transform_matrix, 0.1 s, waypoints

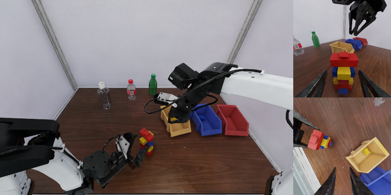R 259 -98 183, 17 33 -93, 92 -40 2, 31. L 195 28 111, 70 -71 -4, -71 -71 1, 71. Camera -80 6 575, 77 0 -63, 0 -100 0
right matrix: 0.367 0.916 0.165 0.259 0.856 -0.401 0.326 -0.098 0.365 0.022 -0.931 0.183; gripper: 0.031
left matrix: 0.029 -0.709 0.704 0.195 -0.022 -0.705 -0.709 0.028 0.999 0.005 -0.036 0.111; gripper: 0.071

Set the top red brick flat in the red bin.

right matrix: 0.563 0.795 0.224 0.241 0.749 -0.606 0.269 -0.050 0.350 0.017 -0.937 0.195; gripper: 0.030
left matrix: 0.029 -0.709 0.705 0.195 -0.019 -0.705 -0.709 0.028 0.999 0.007 -0.034 0.111; gripper: 0.072
